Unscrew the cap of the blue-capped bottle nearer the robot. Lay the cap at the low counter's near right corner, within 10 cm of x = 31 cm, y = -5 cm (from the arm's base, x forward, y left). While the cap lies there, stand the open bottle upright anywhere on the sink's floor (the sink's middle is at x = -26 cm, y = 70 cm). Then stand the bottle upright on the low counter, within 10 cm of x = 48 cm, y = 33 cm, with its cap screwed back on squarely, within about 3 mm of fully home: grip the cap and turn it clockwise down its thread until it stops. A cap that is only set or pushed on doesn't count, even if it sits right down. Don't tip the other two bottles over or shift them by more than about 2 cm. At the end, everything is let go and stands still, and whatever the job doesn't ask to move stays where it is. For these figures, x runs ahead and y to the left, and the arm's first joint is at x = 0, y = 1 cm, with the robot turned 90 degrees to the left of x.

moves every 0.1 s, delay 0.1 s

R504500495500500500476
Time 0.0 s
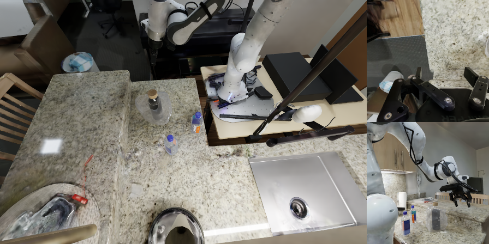C561 R459652443476596514498514401089e585547433

R507500490500500499476
R518500475499501499478
R528500462499502498488
R542499445498503497500
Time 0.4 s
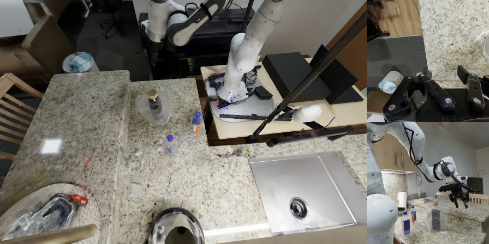C561 R460653438476596514499514401064e587547432

R553497434497504496500
R560496428496504496500
R564495428496504495500
R564496430496505495500
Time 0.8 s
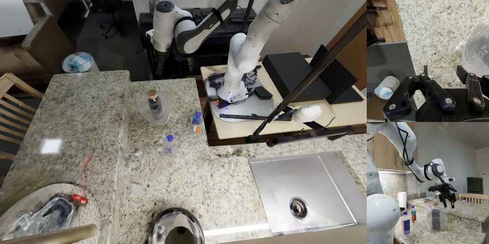C561 R473653417481598512497511401064e595548431

R563496431496505494500
R562497432496505494500
R561498432496505494500
R560498432496505494500
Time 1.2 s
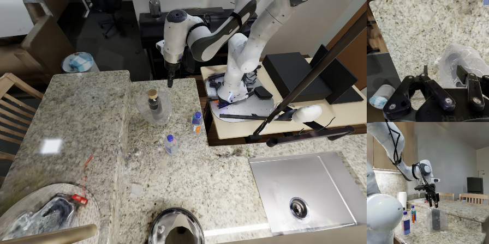C561 R490653394488599508495508400064e603549431

R559498432495505494500
R558498432495505494500
R556497433496505494500
R551496438497505494500
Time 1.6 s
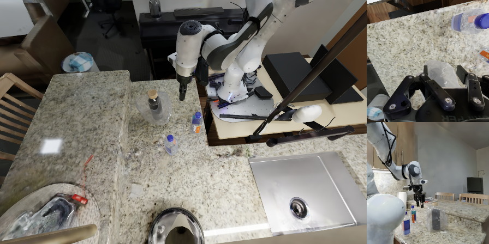C561 R507654373493600504492503400064e606550432

R546495442497504494500
R537496451497504495500
R531497458497503495500
R522498470498503495500
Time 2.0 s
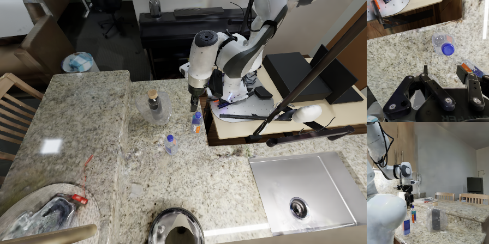C561 R519653357496600501490501400064e607550432

R516499478499503495500
R510499487499503496500
R507498492499502496500
R506498495500502497500
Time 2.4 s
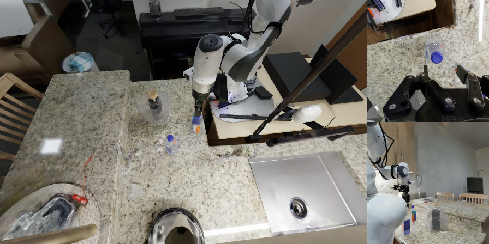C561 R522654353498600500489500401064e606550431

R506497496500502497500
R506497497500501497500
R505497497
R504498497
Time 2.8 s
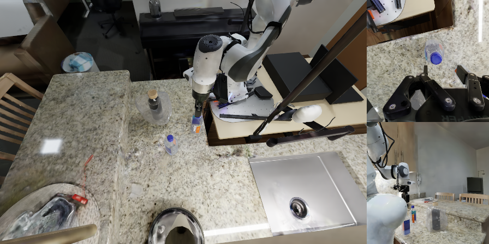C561 R522653352499600500489500401064e605550431

R503499498
R502500499
hold
hold
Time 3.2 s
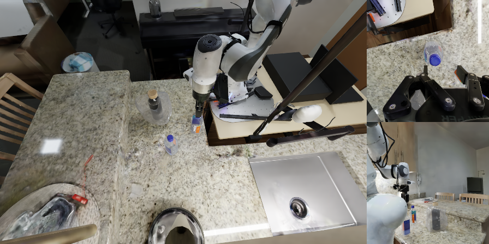C561 R523653352501600500488500401064e605550431

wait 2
R501505503
R502510505
R503520508
R504529510
R502533508
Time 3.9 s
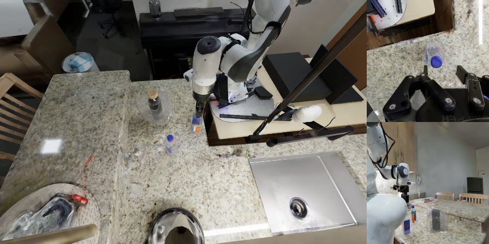C561 R524656353502600501488501401064e604550430

R501534505
R499528503
R498523501
R498515501
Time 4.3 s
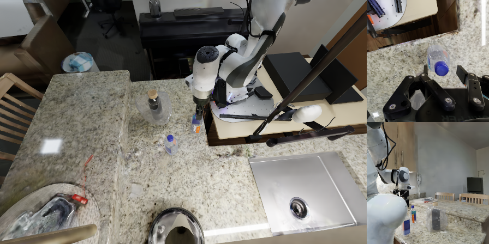C561 R525664354502600501488501401064e602549429

R497509501
R497505501499500503500
R497503501499500503500
R497503501499500503500
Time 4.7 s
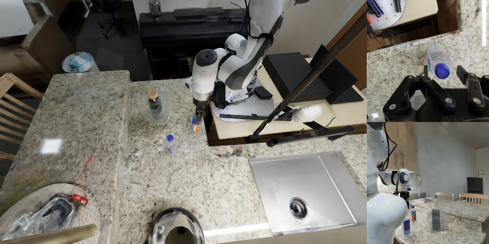C561 R525666354503600501488501401064e601549429

R497503502499500503500
R498503502
R499502503
R499500502
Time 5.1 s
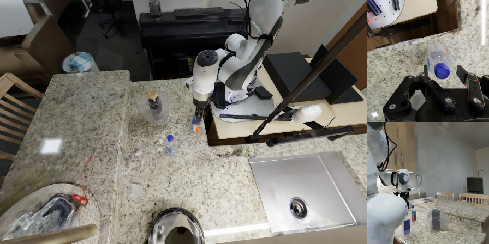C561 R524667354501600500488500401064e601549429

R500498502
R500497501
R500497501
R500498501
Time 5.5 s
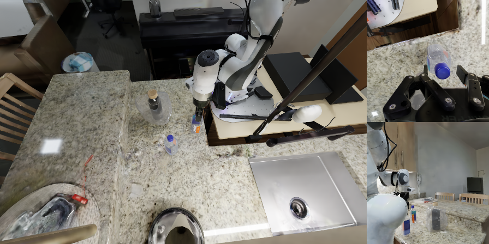C561 R524667354500600500488500401064e601549429

hold
hold
hold
hold
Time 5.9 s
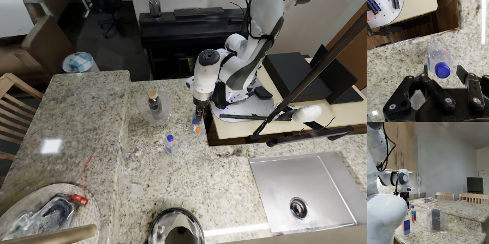C561 R524667354500600500488500401064e602549429

hold
R500500501500500499460
R500500501500500499460
R500500501500500499460
R500500501500500499460
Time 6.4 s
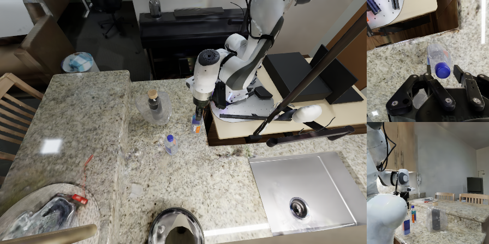C561 R524667354500600500487500401042e602549429

R500500501500500499460
R500500500500499500468
R500500500500499500470
R500500500500499500470
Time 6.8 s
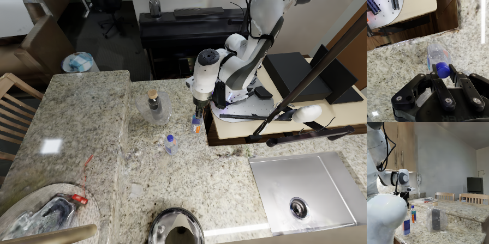C561 R524667354500600500487500401031e602549429

R500500500500499500470
hold
hold
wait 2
R500502500500496500490
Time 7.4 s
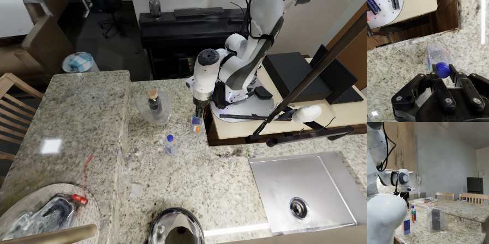C561 R524667354500600500488500401031e602549429

R500504500500492500490
R500504500500470500490
R500504500500449500490
R500504500501433500490
